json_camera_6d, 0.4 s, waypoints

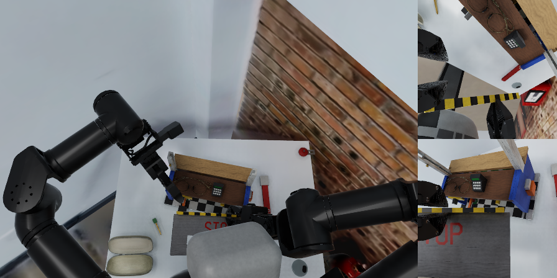R 61 236 954, -44 11 89, -8 98 -17, 8. L -94 182 958, 48 77 43, 43 23 -87, 31. Camera 1248, 2 -41 -91
{"right": {"position": [0.061, 0.236, 0.954], "rotation": [0.895, 0.146, 0.422, -0.082, 0.983, -0.166], "gripper": 0.008}, "left": {"position": [-0.094, 0.182, 0.958], "rotation": [0.768, -0.602, 0.221, 0.430, 0.228, -0.874], "gripper": 0.031}}

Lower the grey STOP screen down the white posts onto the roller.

{"right": {"position": [0.061, 0.236, 0.953], "rotation": [0.894, 0.145, 0.424, -0.081, 0.983, -0.165], "gripper": 0.000}, "left": {"position": [-0.018, 0.199, 0.939], "rotation": [0.690, -0.576, 0.438, 0.446, -0.139, -0.884], "gripper": 0.032}}
